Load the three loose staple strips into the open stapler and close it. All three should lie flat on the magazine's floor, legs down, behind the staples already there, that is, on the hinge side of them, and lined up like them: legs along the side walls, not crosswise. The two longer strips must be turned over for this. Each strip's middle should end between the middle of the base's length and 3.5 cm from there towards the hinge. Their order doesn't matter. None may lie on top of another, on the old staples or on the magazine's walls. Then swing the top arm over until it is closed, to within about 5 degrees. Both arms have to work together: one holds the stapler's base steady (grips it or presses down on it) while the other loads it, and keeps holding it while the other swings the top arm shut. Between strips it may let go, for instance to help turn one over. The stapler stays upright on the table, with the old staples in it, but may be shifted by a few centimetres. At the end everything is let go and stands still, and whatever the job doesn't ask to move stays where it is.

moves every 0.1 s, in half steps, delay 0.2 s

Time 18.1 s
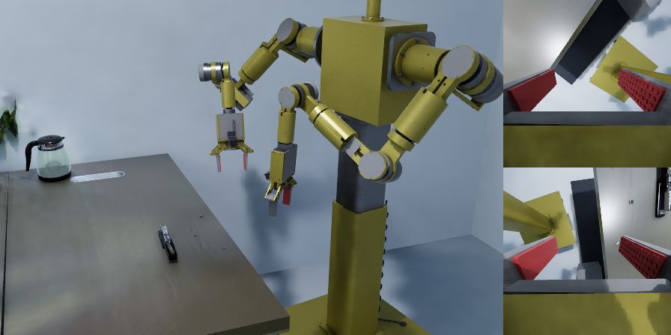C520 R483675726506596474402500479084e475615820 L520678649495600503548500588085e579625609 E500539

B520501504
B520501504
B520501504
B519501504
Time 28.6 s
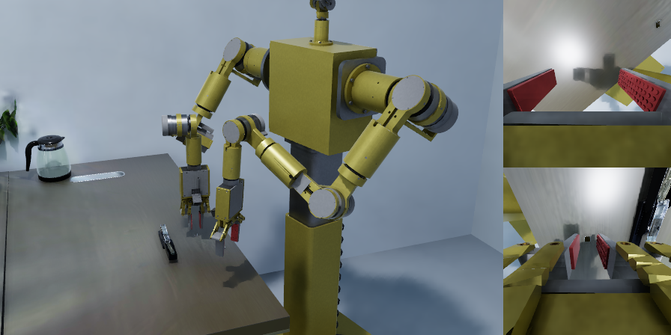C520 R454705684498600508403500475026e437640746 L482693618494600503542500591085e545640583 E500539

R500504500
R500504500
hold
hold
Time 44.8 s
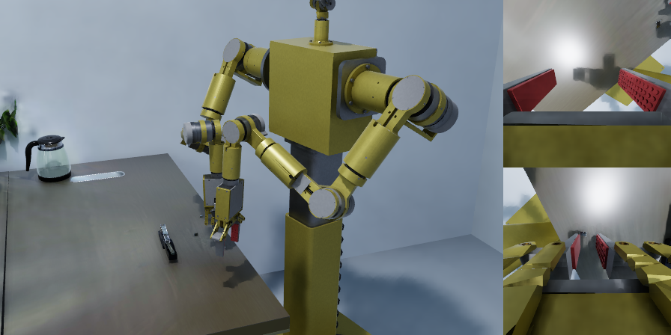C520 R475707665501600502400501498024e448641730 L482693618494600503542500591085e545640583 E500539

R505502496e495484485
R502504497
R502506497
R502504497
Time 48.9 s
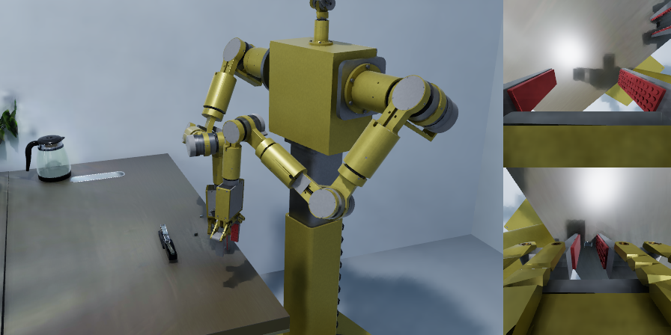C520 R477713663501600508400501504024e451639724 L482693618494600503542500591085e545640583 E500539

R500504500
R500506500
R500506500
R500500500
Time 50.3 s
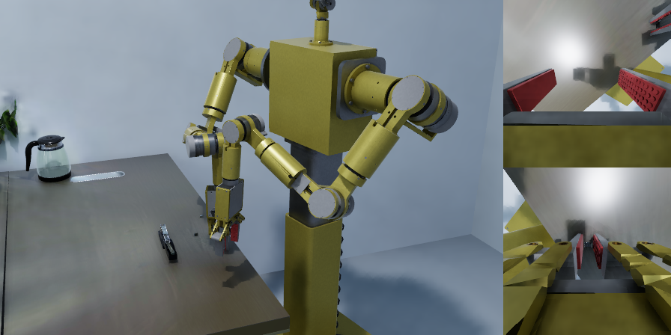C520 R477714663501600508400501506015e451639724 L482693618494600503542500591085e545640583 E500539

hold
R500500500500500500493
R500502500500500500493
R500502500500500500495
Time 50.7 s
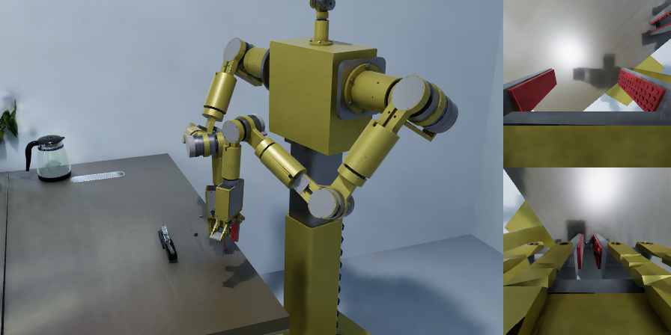C520 R477714663501600508400501506013e451639724 L482693618494600503542500591085e545640583 E500539

hold
hold
hold
R500500500500500500504
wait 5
R498478503498498499500
R496454507496496500500
R491468513485488497500
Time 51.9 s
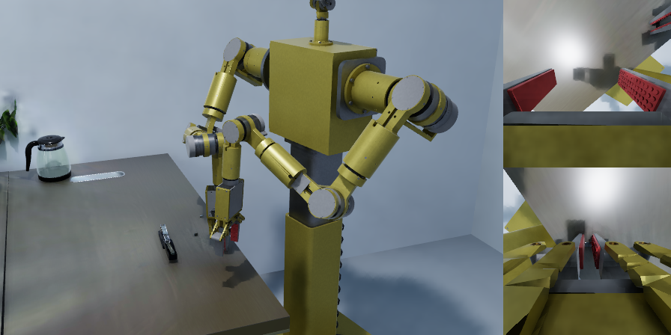C520 R477713663501600508400501505011e450639725 L482693618494600503542500591085e545640583 E500539

R491492518474480495500
R487502527474480495500
R486500529474480495500
R490502520485488497500e501530565
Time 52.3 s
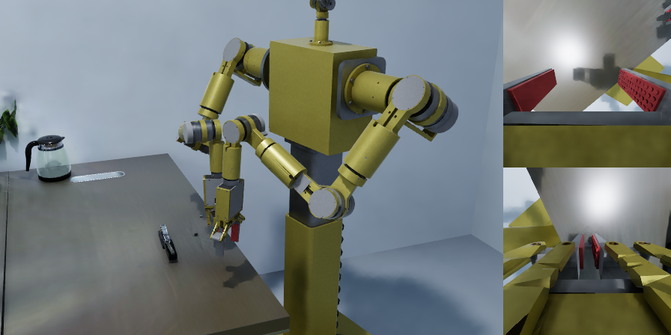C520 R475707665503600494400503494011e445641735 L482693618494600503542500591085e545640583 E500539

R491502521486488496500e507532567
R494500520478482493500
R491502518485490497500
R491502521485488497500
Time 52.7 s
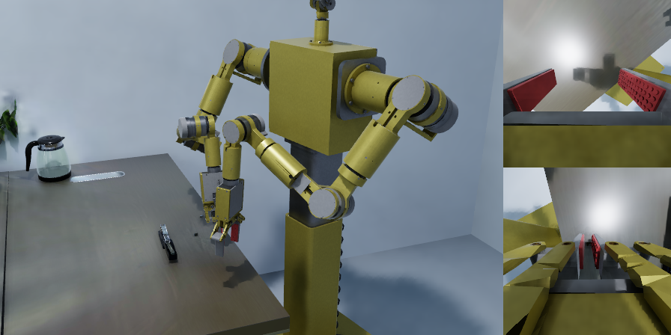C520 R474707669508598479402504480011e442646751 L482693618494600503542500591085e545640583 E500539

R492500523477480495500
R490504522488490497500e504508572
R490502522487490498500e508504572
R493498522476480496500
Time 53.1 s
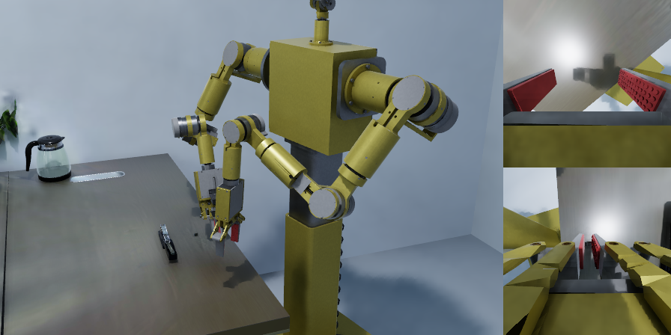C520 R472707672514594468405503469011e439647768 L482693618494600503541500591085e545640583 E500539

R489506524488490497500
R490506522487494494500
R493500522474490493500
R490506527486496496500
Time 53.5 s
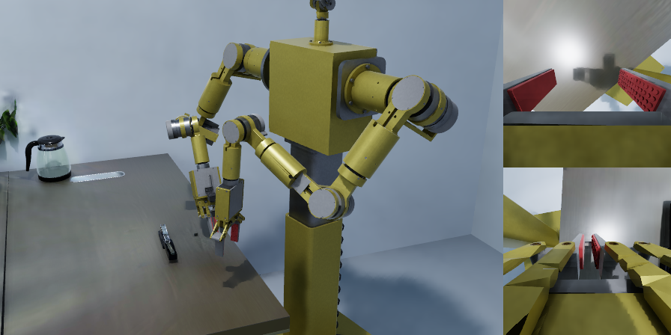C520 R471706676520588458408501460011e440646786 L482693618494600503542500591085e545640583 E500539

R492506526486502493500
R493500522474504488500
R493510529487504491500
R494508527484504492500e506458564
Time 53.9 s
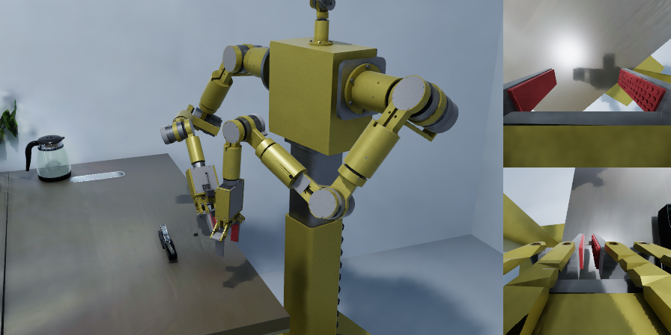C520 R470705679526578443410499457011e443641803 L482693618494600503541500591085e545640583 E500539

R496500524474504488500e510448576
R496512531487504491500
R495510526487504491500
R496502521480504490500
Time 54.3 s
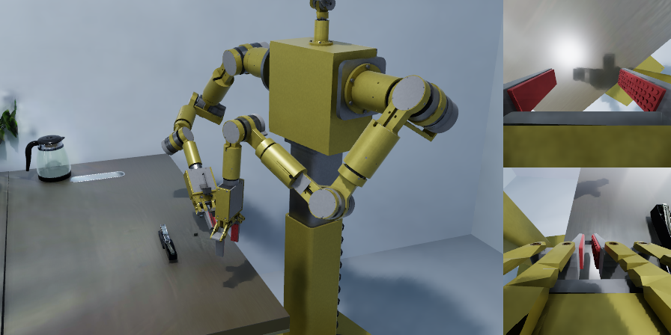C520 R469705683530567432409499459011e445634817 L482693618494600503542500591085e545640583 E500539

R496508524483506489500
R499504521483504489500
R499502516483504489500
R496502514484506492500
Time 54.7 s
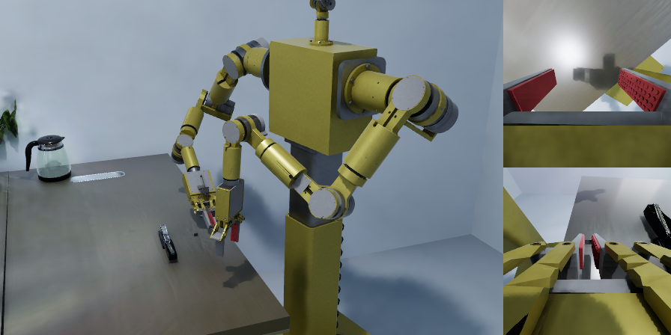C520 R467706688532555423408498461011e456633826 L482693618494600503542500591085e545640583 E500539

R497502512486504493500
R497502508493502496500
R498502506493502496500
R499500509489502495500
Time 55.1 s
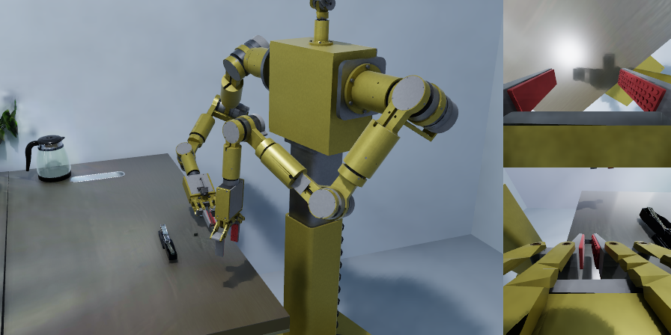C520 R467706691533545417407499463011e469639829 L482693618494600503542500591085e545640583 E500539

R497502508489504495500
R497500508491502496500
R497500508492502495500
R497502505492502495500
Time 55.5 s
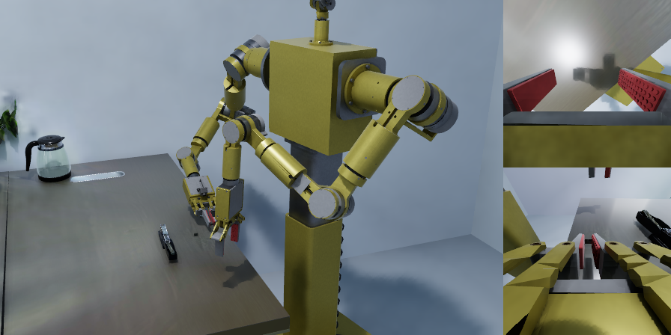C520 R467706693533538413407499464011e475642828 L482693618494600503542500591085e545640583 E500539

R498502503494502498500
R499502502
R501504503
R499504502498500499500
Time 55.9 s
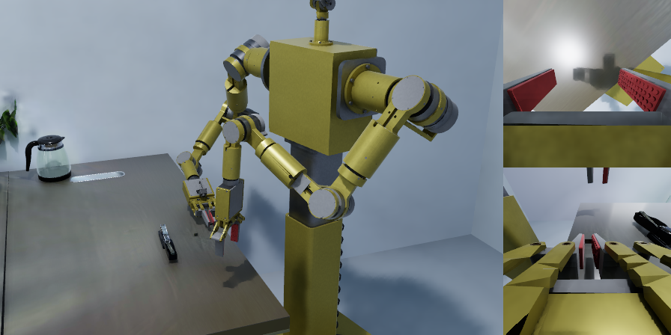C520 R466707694533533411406500465011e479644827 L482693618494600503542500591085e545640583 E500539

R500506500
R500506500
R499504502498500499500
R499504502
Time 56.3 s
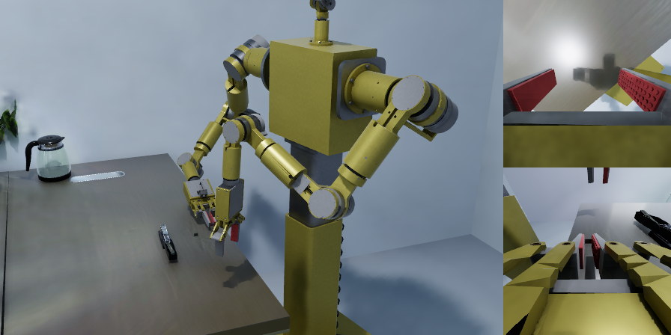C520 R467708695533532411406500465011e479645826 L482693618494600503542500591085e545640583 E500539

R499504502
R499504502498500499500
R500504500
R500504500
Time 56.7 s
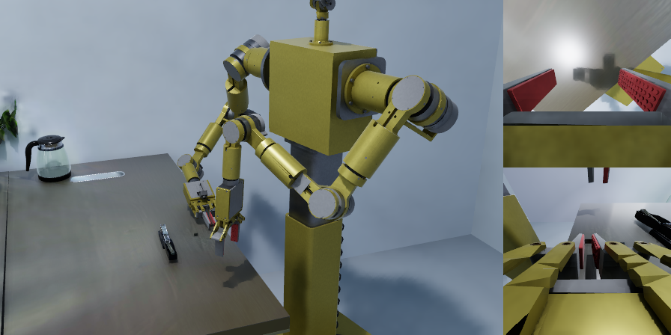C520 R467709695533531411406501465011e480645826 L482693618494600503542500591085e545640583 E500539

R499504502497500501500
hold
hold
hold
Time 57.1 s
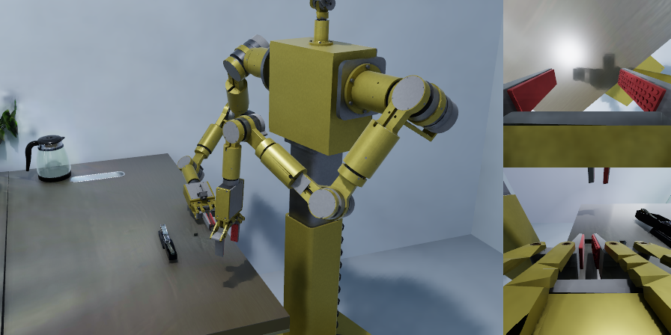C520 R467709696534530411406501465011e480646825 L482693618494600503542500591085e545640583 E500539

hold
R500502500
R500504500
R498504499
R500504500
R500506500
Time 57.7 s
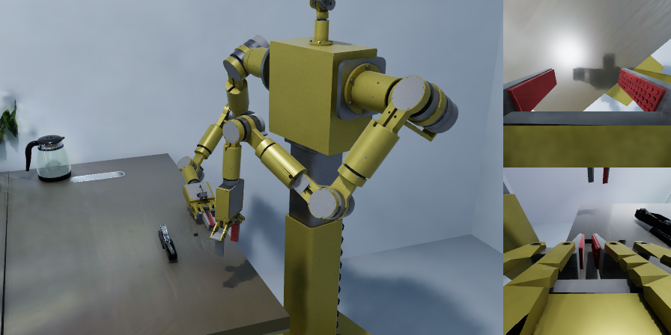C520 R466710696533530410406500465011e480646825 L482693618494600503542500591085e545640583 E500539

R501506498
R501504498
R500504500
R500504500
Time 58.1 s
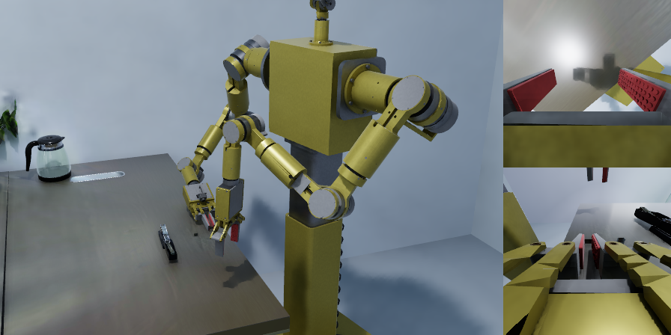C520 R466711695533530410406500466011e481647824 L482693618494600503542500591085e545640583 E500539

R500504500
R500504500
R500506500
R500506500
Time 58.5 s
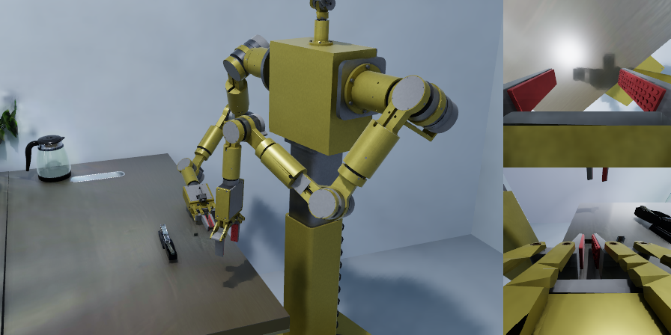C520 R466712696533530410406500466011e481647824 L482693618494600503542500591085e545640583 E500539

R500500500
R500500500
hold
hold
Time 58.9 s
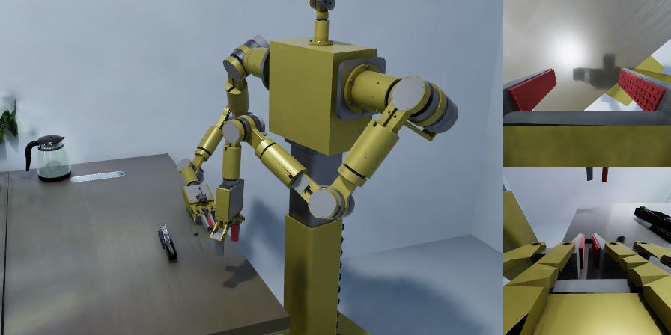C520 R466712695533529410406500466011e481647823 L482693618494600503542500591085e545640583 E500539

R500500500500500500515
R500500500500500500515
R500502500500500500513
hold
hold
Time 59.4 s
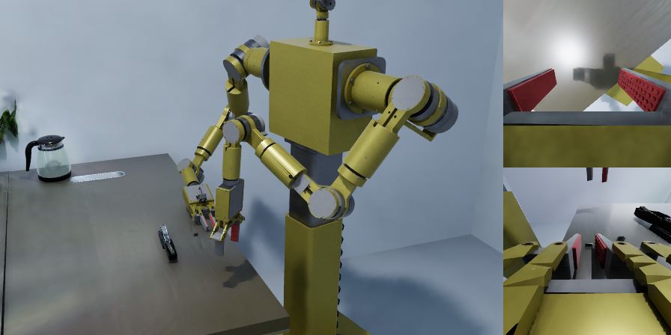C520 R466712695533529410406500466022e481647823 L482693618494600503542500591085e545640583 E500539

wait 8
R497488512
R491476525
R491450528506492502500
R493426526511484505500
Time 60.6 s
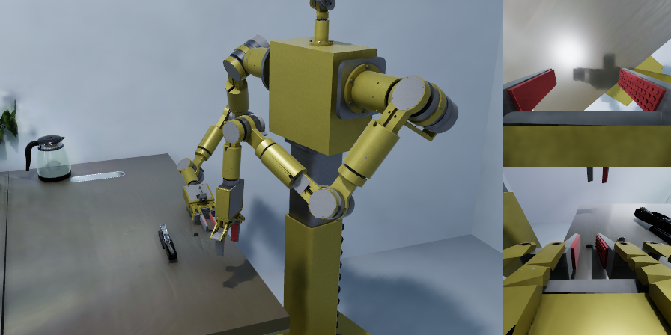C520 R466710696533529410406500465024e480646825 L482693618494600503542500591085e545640583 E500539

R495454516507490504500
R498490506
hold
hold
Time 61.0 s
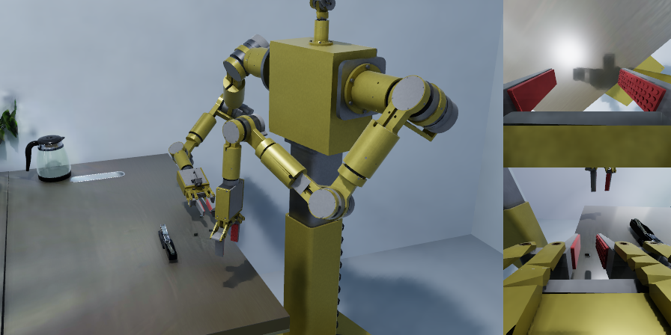C520 R463700701538534414408499460024e473638831 L482693618494600503542500591085e545640583 E500539

hold
B500495497
B499490495
B498486493
B498483491
B498482491
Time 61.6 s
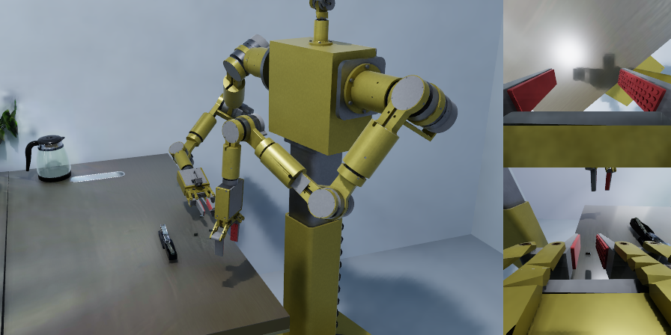C520 R463700702537534414408500460024e474638832 L481693619494600503542500591085e544640584 E500539

B498481490
B497481490
B497481490
B497482490
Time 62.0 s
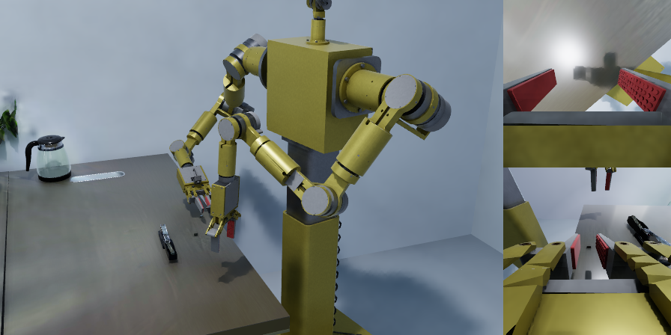C520 R461700708536534413408500462024e474638837 L478693625494600503543500590085e541640588 E500539

B497482490
B497482490
B497482490
B497482491
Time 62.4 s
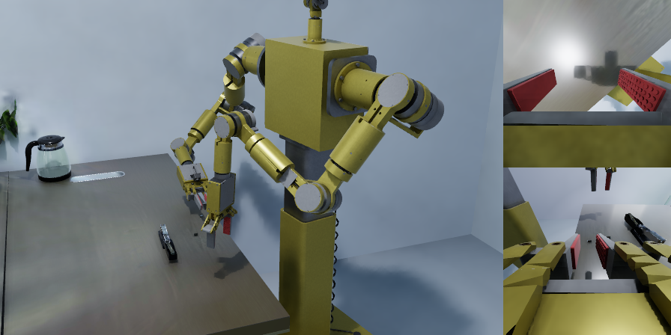C520 R460700714534534412407500463024e475638843 L475693631494600503545500589085e537640593 E500539

B497482490
B497481490
B497481490
B497481490
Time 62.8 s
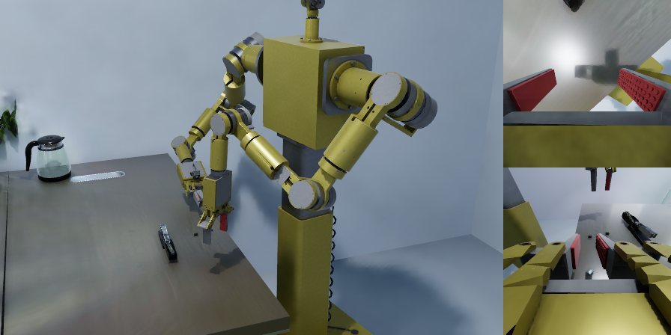C520 R458700720533534412406500465024e476638849 L472693636494600503547500588085e533640597 E500539

B497482490
B497482491
B497482490
B497482490
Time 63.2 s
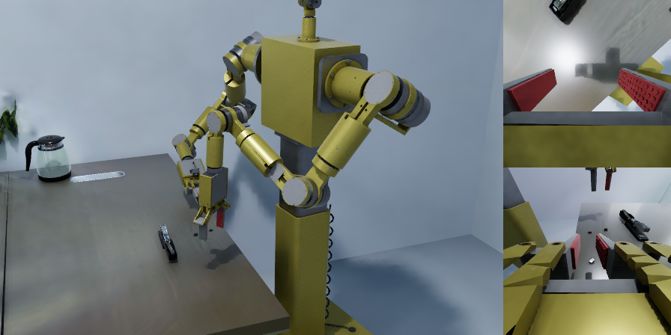C520 R457700726531534411406500467024e477638855 L469693642494600503548500588085e529640602 E500539

B496482490
B496482490
B496482490
B496482490
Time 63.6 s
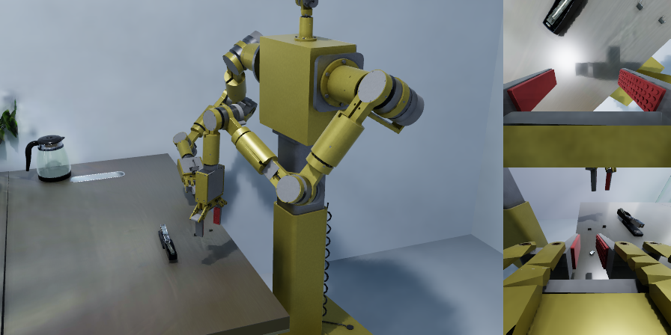C520 R456700732530534411405500468024e478638861 L467693648494600504550500587085e526640607 E500539

B496482491
B496482490
B496482490
B496482490
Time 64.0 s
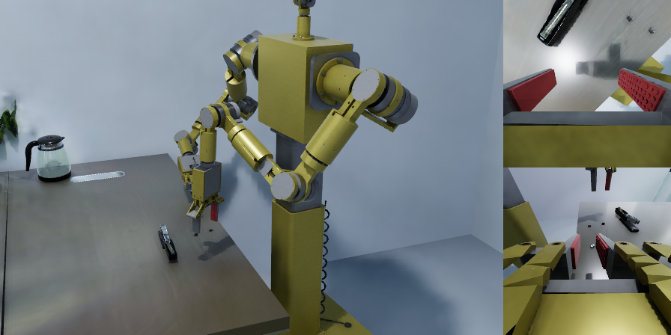C520 R455700738528534410405500470024e479638866 L464693654494600504551500586085e523640612 E500539

B496481490
B496481490
B496481491
B496482490
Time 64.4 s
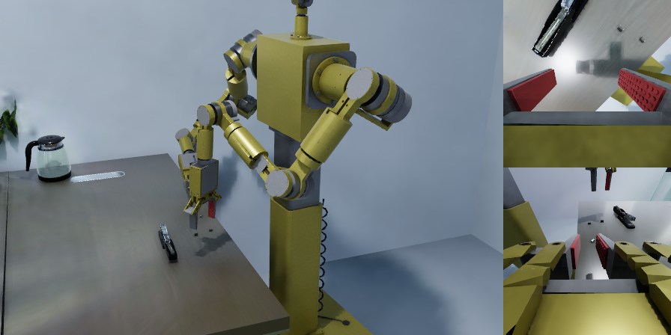C520 R454700744526534410404500472024e481638872 L461693660494600504553500585085e519640617 E500539

B496482490
B495482490
B495482490
B495482490
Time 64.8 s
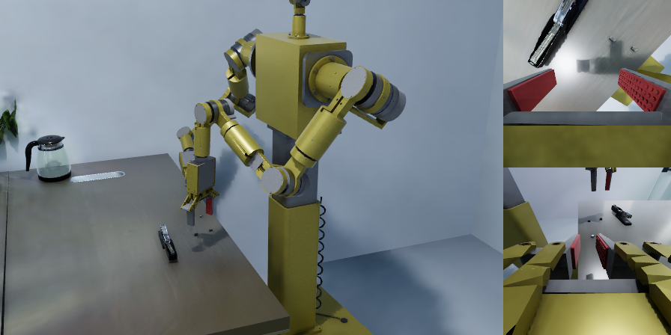C520 R453700751525534409404500474024e482638878 L459693666494600504554500584085e516640622 E500539

B496482491
B496482490
B496482490
B496482490
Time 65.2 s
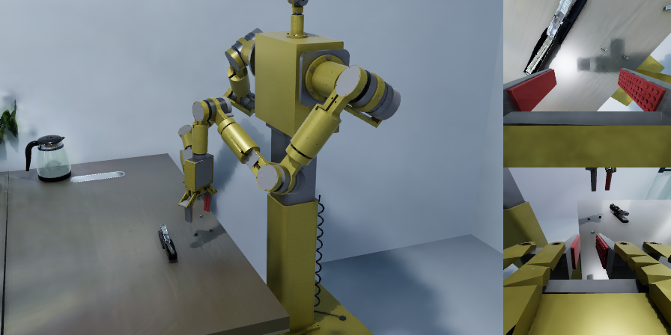C520 R452700756523534409403500475024e484638883 L457693672495600504556500583085e514640626 E500539

B496482490
B496481490
B496481490
B496481490
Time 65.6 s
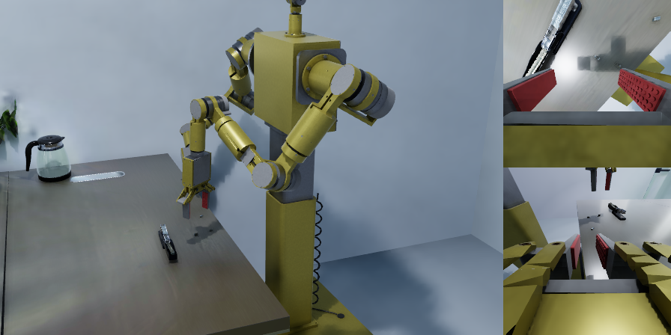C520 R452700763521534408403500477024e485638889 L455693679495600504557500582085e510640632 E500539

B496482490
B496482491
B496482491
B496482490
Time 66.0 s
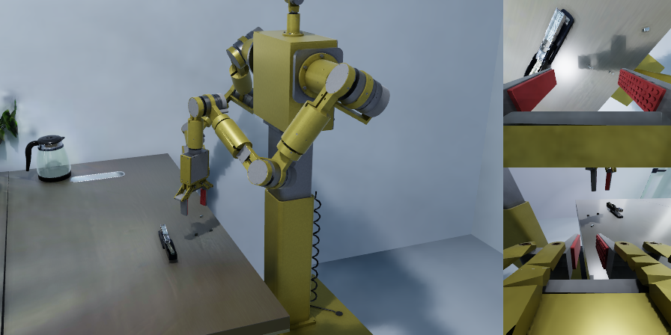C520 R451700770520534408402500479024e487638895 L453693685495600504559500581085e507640637 E500539

B496487493
B497491495
hold
hold
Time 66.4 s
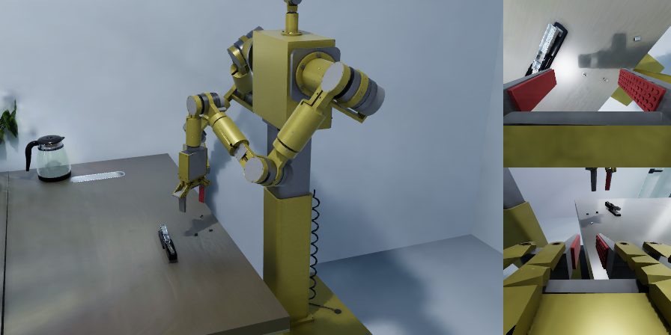C520 R451700775518534408402500480024e489638900 L451693690495600504560500580085e505640642 E500539

hold
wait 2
L500504511501498503481
L502508522504496506481
L505512527504496508485
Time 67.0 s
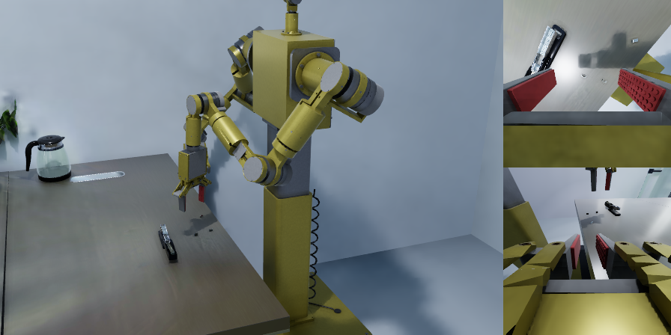C520 R451700776518534408402500481024e489638901 L451693692494600504560500580083e505641643 E500539

L505512527504494508500
L505512526504494506505
L505512527504496506500
L503510527504496506500
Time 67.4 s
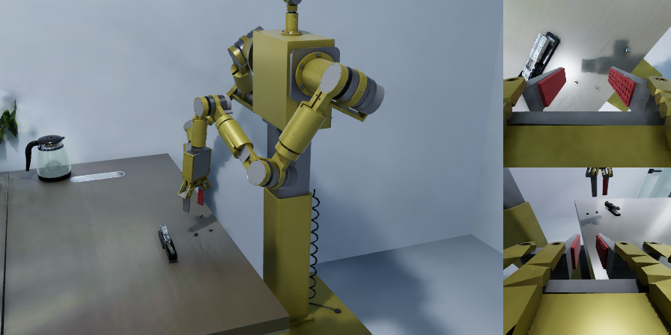C520 R451700776518534408402500481024e489638901 L451695698489599507557501582063e508644645 E500539

L503508516e519518518
L503508516502498505484e521520518
L505510525504496506484
L507510528504496506488
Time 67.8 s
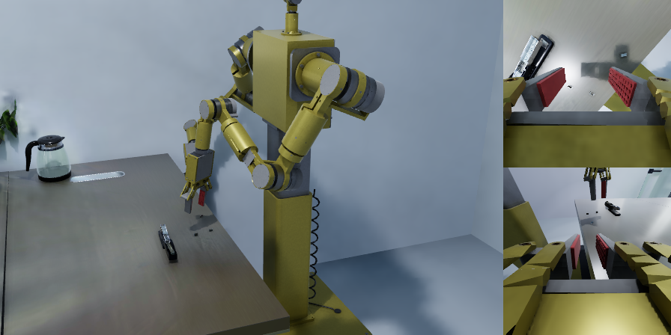C520 R451700776518534408402500481024e489638901 L452697701485598509555501584062e511647647 E500539

L505510527504494508500
L505512527505494508500
L504512525504496506500e530524522
L504512525504496506500e532522529
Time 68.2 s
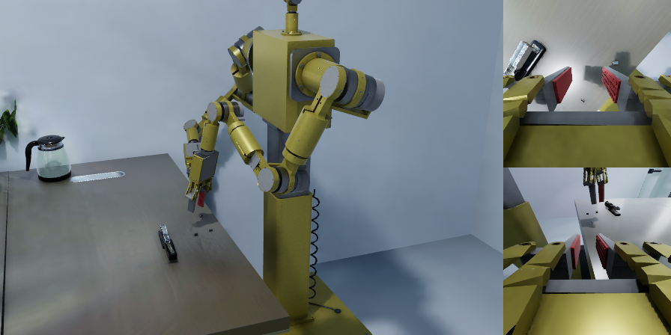C520 R451700776518534408402500481024e489638901 L452698707480597511552502585046e515650649 E500539

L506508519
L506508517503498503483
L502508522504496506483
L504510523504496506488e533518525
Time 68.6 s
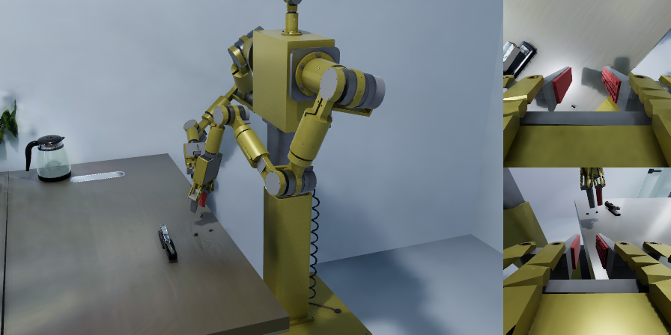C520 R451700776518534408402500481024e489638901 L453701712475596514549501587044e521655653 E500539

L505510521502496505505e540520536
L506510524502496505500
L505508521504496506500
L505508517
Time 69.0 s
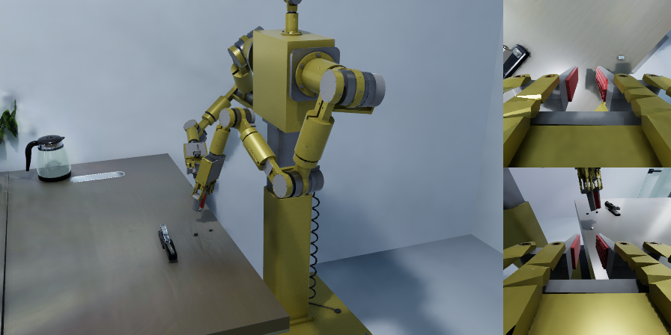C520 R451700776518534408402500481024e490638901 L453702716469594515546501589028e527658658 E500539

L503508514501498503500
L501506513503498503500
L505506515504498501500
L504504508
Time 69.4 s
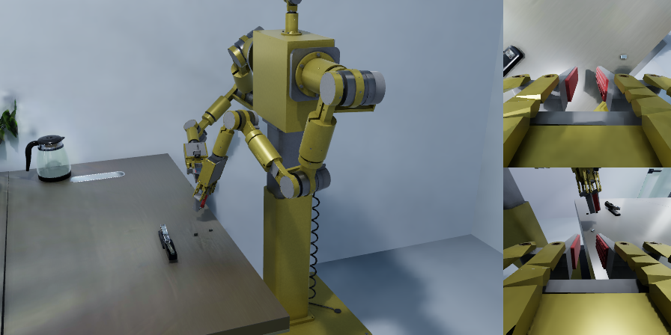C520 R451700776518534408402500481024e490638901 L454704720466593516544501590028e532660662 E500539

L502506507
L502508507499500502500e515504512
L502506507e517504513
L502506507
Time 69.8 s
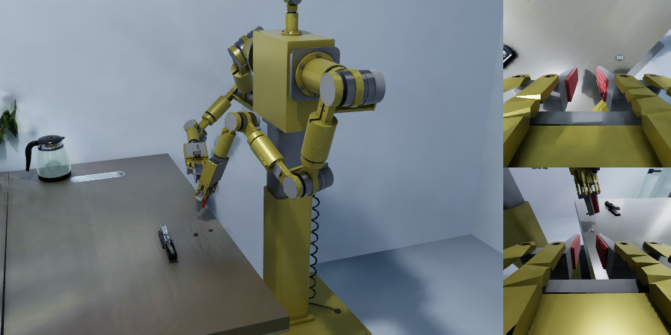C520 R451700776518534408402500481024e490638901 L454705722465592517543500590028e534661664 E500539

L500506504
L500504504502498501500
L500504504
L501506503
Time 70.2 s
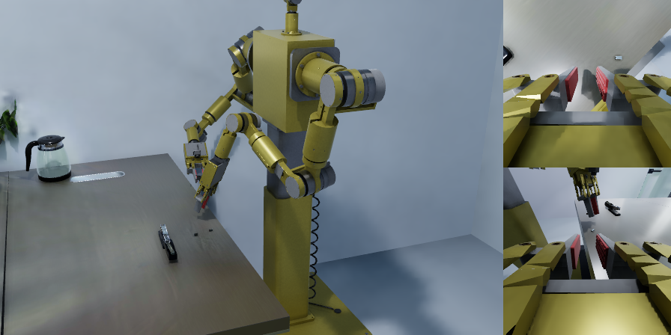C520 R451700776518534408402500481024e490638901 L454706723465592517543500590028e536661665 E500539

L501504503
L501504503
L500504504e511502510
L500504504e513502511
